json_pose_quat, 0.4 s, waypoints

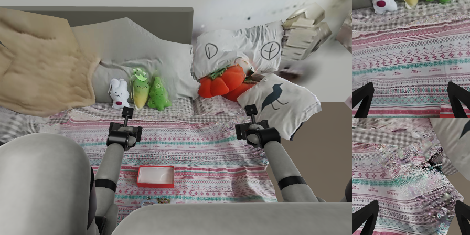R 591 -280 280, 74 -14 -66, 2 -98 22, 89. L 586 283 275, 73 13 -67, -3 -97 -22, 89. Base. Camera 65 58 901, 69 0 -72, -1 -100 0
{"right": {"position": [0.591, -0.280, 0.280], "rotation": [0.098, 0.910, 0.053, 0.400], "gripper": 0.089}, "left": {"position": [0.586, 0.283, 0.275], "rotation": [0.097, -0.911, 0.056, -0.396], "gripper": 0.089}, "base": [0.000, 0.000, 0.000]}

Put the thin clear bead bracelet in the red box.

{"base": [0.019, -0.006, 0.000]}
